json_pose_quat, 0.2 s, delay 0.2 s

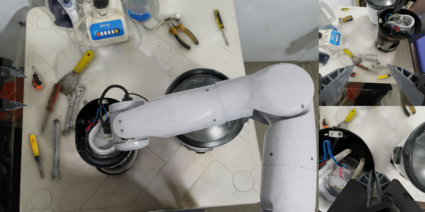R 314 73 234, 22 3 -98, 8 -100 -1, 3. L 415 365 298, 4 -47 -88, -100 -9 0, 82. Camera 95 10 1150, 29 -2 -96, -6 -100 0
{"right": {"position": [0.314, 0.073, 0.234], "rotation": [0.008, -0.993, -0.040, -0.110], "gripper": 0.003}, "left": {"position": [0.415, 0.365, 0.298], "rotation": [0.162, 0.714, -0.657, 0.179], "gripper": 0.082}}

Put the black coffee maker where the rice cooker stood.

{"right": {"position": [0.312, 0.073, 0.228], "rotation": [0.007, -0.993, -0.039, -0.107], "gripper": 0.000}, "left": {"gripper": 0.083}}
